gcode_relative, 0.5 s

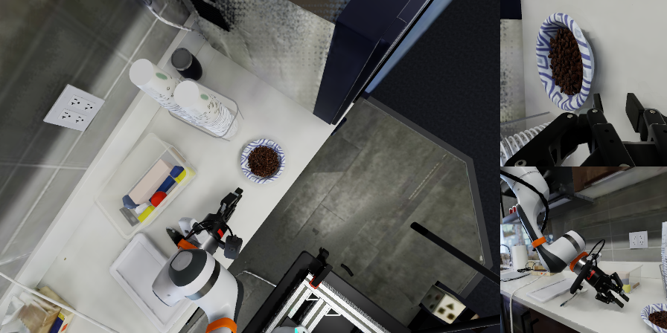R 430 -345 55, 7 -77 -64, -8 63 -77, 31. Camera 316 -489 758, 19 6 -98, -80 -57 -19

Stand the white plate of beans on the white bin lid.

G91 G1 X-1.1 Y-16.0 Z0.0 A-3.0 B-0.2 C0.0 S30.4
